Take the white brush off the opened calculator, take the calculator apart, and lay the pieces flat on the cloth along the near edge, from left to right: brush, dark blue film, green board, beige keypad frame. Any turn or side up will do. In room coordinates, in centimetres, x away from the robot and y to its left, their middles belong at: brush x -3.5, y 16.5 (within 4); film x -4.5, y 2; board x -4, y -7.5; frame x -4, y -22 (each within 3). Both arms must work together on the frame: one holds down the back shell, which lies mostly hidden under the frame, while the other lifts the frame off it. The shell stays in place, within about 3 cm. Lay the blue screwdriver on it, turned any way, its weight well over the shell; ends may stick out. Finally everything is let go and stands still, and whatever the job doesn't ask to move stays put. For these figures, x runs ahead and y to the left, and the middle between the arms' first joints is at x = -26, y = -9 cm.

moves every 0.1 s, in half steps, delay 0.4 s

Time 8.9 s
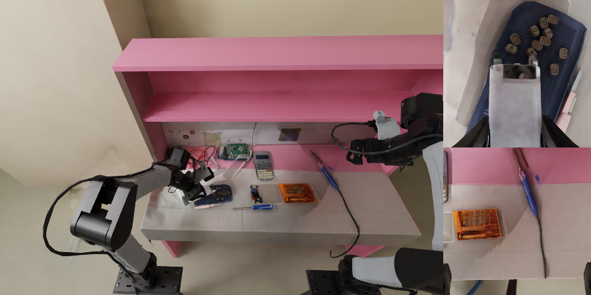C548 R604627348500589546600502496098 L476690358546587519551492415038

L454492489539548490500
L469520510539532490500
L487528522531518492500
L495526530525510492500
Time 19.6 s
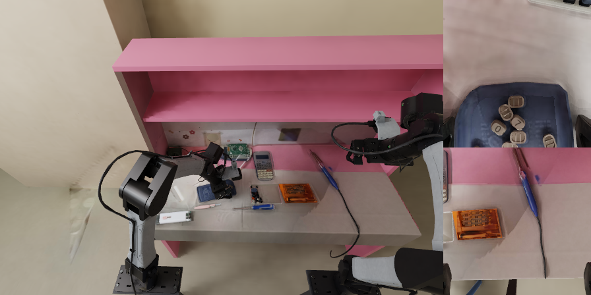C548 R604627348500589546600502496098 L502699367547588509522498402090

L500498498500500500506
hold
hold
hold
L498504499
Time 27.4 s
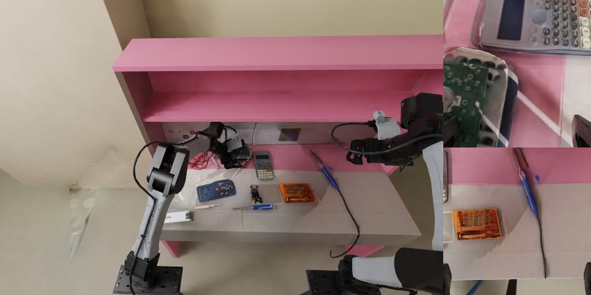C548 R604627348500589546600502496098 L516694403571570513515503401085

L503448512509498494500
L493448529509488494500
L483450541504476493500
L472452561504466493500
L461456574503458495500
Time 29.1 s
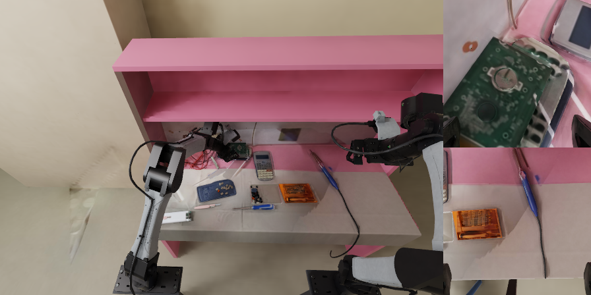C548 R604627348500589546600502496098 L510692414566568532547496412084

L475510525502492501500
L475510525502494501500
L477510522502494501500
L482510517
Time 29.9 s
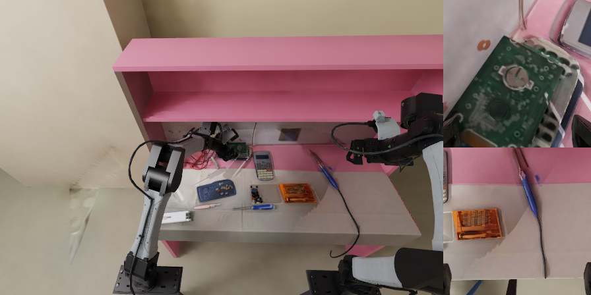C548 R604627348500589546600502496098 L508693416565567535549498413084

L507488502
L507486504
L507488502
L509486502
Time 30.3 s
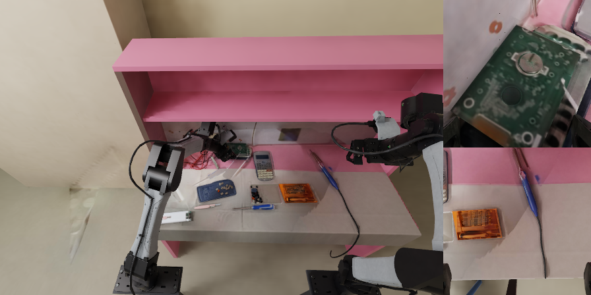C548 R604627348500589546600502496098 L506695417563569535550497414084

L507486502
L507486502
L507486504
L506480500
L503472497505502497500
L503464497507502496500
L501456496509502496500
L503450495509500496500
L505444495509498496500
L509442494505484497500
L515442494503470497500
L525442492502448500500
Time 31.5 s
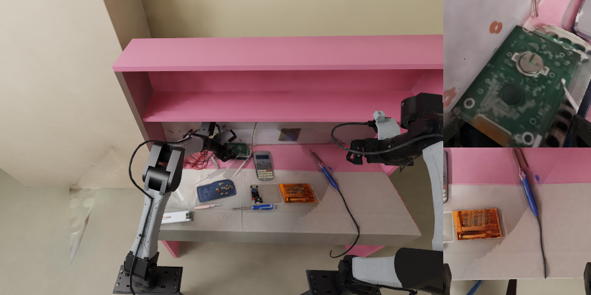C548 R604627348500589546600502496098 L506695417564568536550498414084

L536442487498434500500
L542440486496420501506
L543440489498414499506
L538438497501410496512
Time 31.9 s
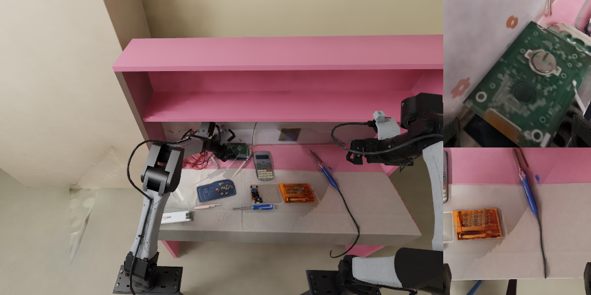C548 R604627348500589546600502496098 L504695418558569543560499420084

L536436505505408495509
L535436516511418493500
L530440519512428491500
L522444521516446490500
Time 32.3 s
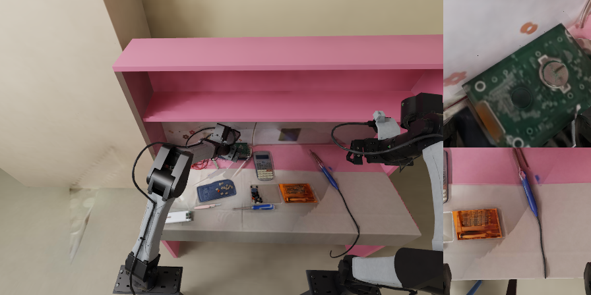C548 R604627348500589546600502496098 L508696416533575557586501449091

L517450518516462490500
L518452508513480493500
L525454502511492493500
L531454499511500493500
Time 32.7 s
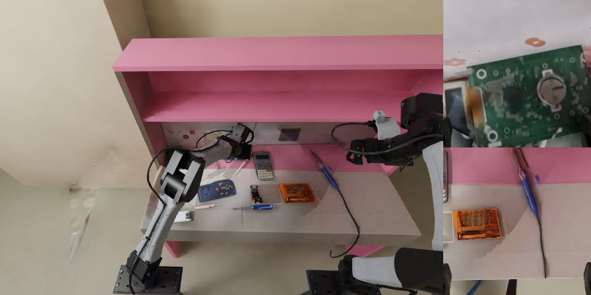C548 R604627348500589546600502496098 L512694415508578562598504482097

L534454498508504492500
L534454498509506494500
L533456498509506494500
L524464498507504494500
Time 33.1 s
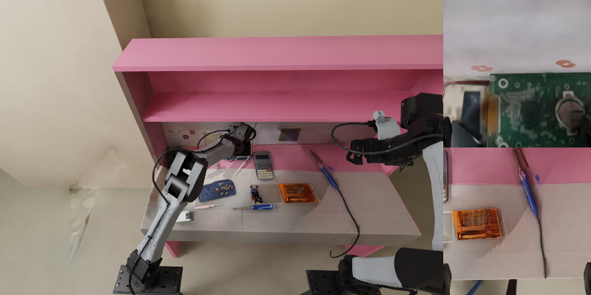C548 R604627348500589546600502496098 L509693418497576565600504500097

L513470501505502495500
L505470505505502495500
L501472506505500495500
L501474504
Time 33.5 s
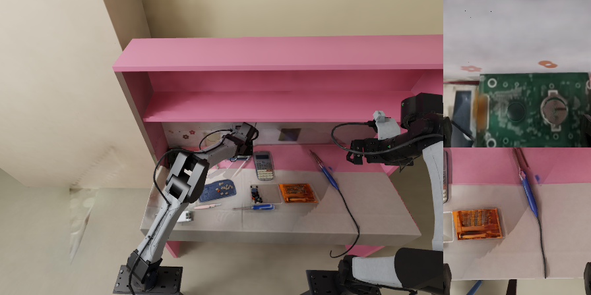C548 R604627348500589546600502496098 L512692417498575566600503499097

L501476504
L500480502
L500490500
hold
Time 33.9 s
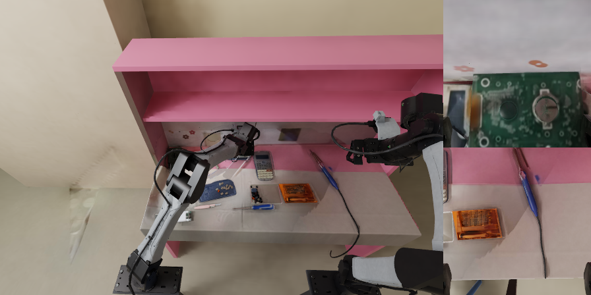C548 R604627348500589546600502496098 L514691417499574567600503499097

L498506499
L498508499
L498508499
L498508499
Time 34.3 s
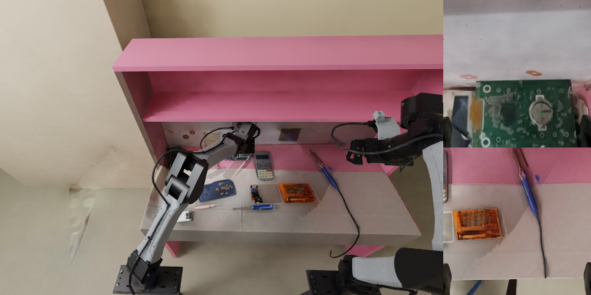C548 R604627348500589546600502496098 L514687418500573568600501499097

L498506499
L498506499
L498506499
L498506499
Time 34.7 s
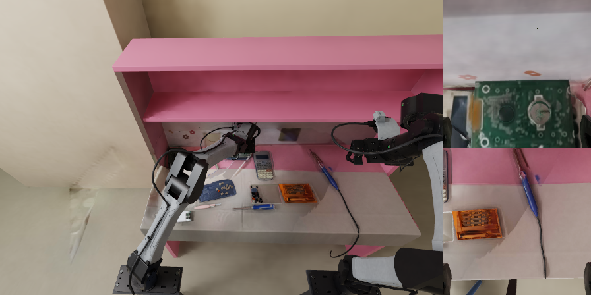C548 R604627348500589546600502496098 L514687418501573568600500499097

L498506499
L502514500
L504522501
L505530503
L505538505
L503546503
L502554501495500505500
L500562498493500506500
L500570498493500506500
L501566498493500506500
L502566493491500506500
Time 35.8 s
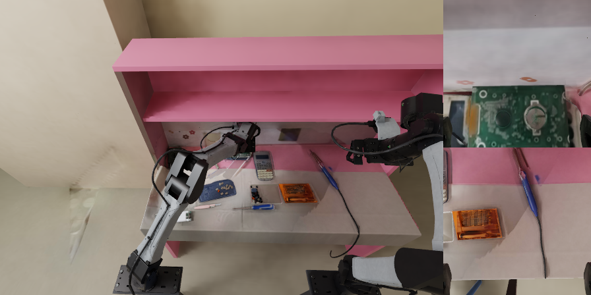C548 R604627348500589546600502496098 L515686419502572570600499499097

L504564493491500506500
L507560494493500506500
L507556494493500506500
L507550494493500506500
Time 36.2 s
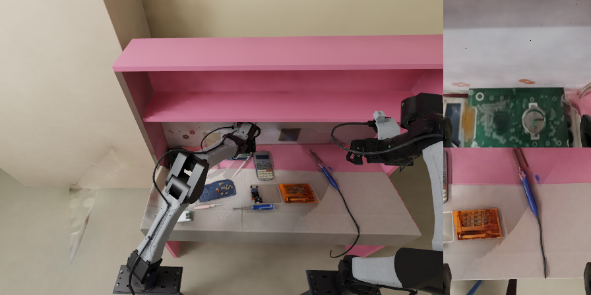C548 R604627348500589546600502496098 L515688419502571570600498499097

L507546494495500505500
L507544496495500505500
L507542496495502505500
L507536496497502505500
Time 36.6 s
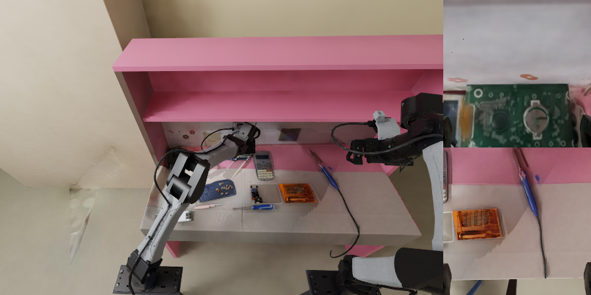C548 R604627348500589546600502496098 L515690419501572569600498499097

L505518497
L503506497
L502506500
L502506500
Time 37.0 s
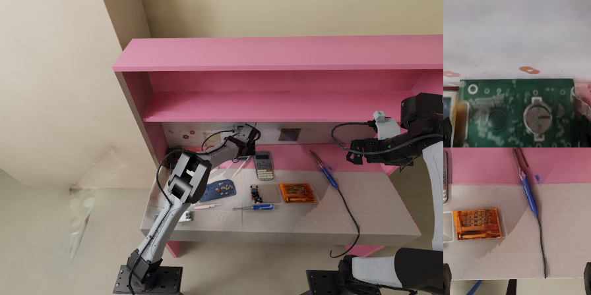C548 R604627348500589546600502496098 L516694419501573568600500499097

L502506500
L500506498
L500504498
L500504498
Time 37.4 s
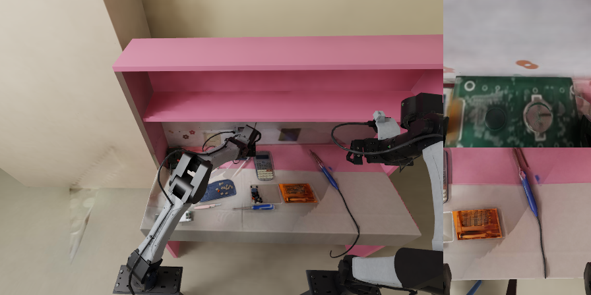C548 R604627348500589546600502496098 L516695419500573568600500499097

L498504499
L500504498
L500504498
L500504498
L500506498499500502500
L500508498499500504500
L500510498498500507500
L500506500500500506500
L498506500
L498506499
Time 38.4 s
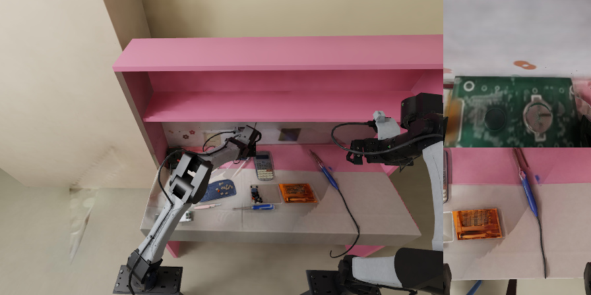C548 R604627348500589546600502496098 L516695419500573568600500499097

L498506499
L498506499
L498506499
L498506499
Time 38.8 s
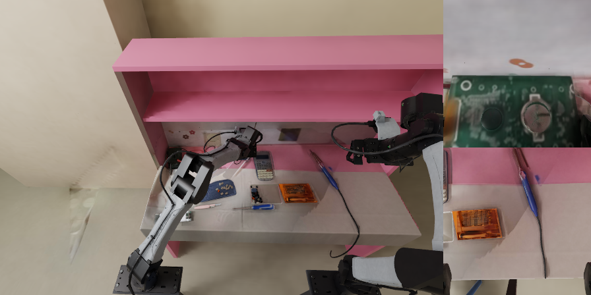C548 R604627348500589546600502496098 L517695419499573569600502499097

L498506499
L498506499
L498506499
L498506499
L498504499
L498504499
L498504499
L498506499499500502500
L498508499499498504500
L498508499500498506500
L498508499500500508500
L498510499
L496510499
